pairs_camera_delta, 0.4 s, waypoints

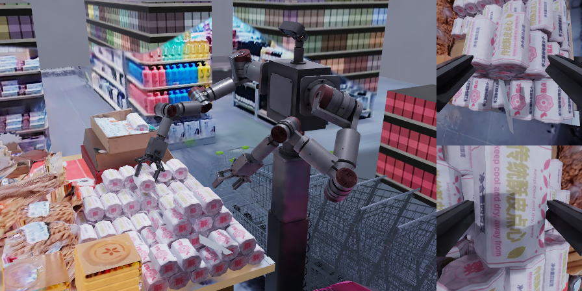R -342 161 1966, -34 93 -14, -77 -35 -53, 79. L 19 159 1616, -53 57 63, 81 12 58, 82. Camera 1020, 0 -94 -34

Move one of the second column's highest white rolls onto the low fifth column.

R: position x=+0 y=-1 z=-1 rotation rx=-0.4 ry=-0.1 rz=-0.3 grip=-41 | L: position x=-16 y=+2 z=+15 rotation rx=+0.0 ry=+5.3 rz=+5.9
